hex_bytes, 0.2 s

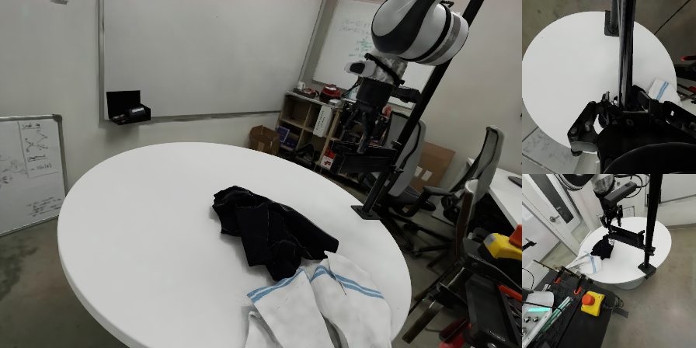R 286 149 637, 0 100 0, 42 0 -91, 62. Camera 387, 11 41 90, 97 -26 0

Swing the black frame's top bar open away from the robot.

800800800800800800BC9
